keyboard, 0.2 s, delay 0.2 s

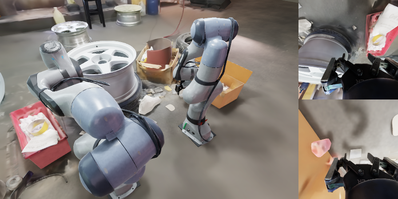R 290 892 1056, 0 100 0, -96 0 -27, 82. L -425 547 666, -23 90 37, -85 0 -53, 88. Camera 922, 0 67 74, 100 0 0

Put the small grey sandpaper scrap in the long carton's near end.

R> x9
